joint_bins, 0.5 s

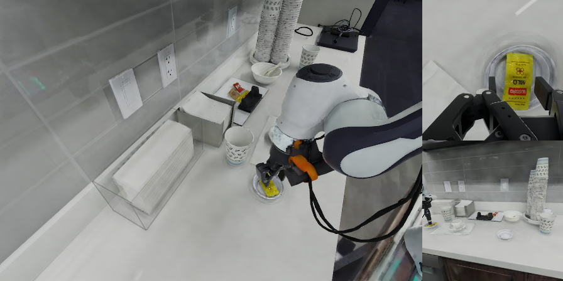R joints 10 2 21 -143 -2 146 50, 400 240 46, -1 0 -100, 29 96 0, 50. Camera 261 600 574, 52 -44 -73, -63 -78 2

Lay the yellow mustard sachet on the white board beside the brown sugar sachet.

128 128 129 128 128 128 128 145
